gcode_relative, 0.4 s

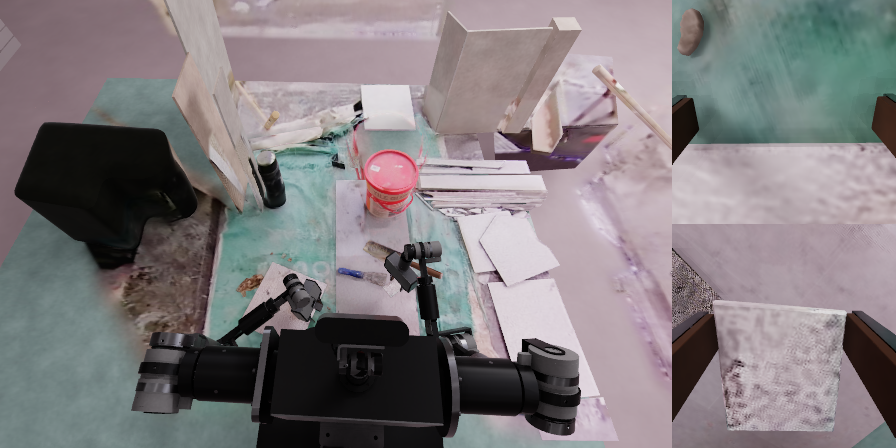R 429 -183 113, 0 0 -100, -77 -64 1, 52. L 326 144 18, -10 -27 -96, -94 35 0, 74. Camera -108 30 1496, 51 3 -86, 4 -100 -1

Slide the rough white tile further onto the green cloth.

T1 G91 G1 X11.4 Y40.5 Z1.8 A0.5 B0.1 C-15.2 S11.6
T2 G91 G1 X0.4 Y1.4 Z-0.2
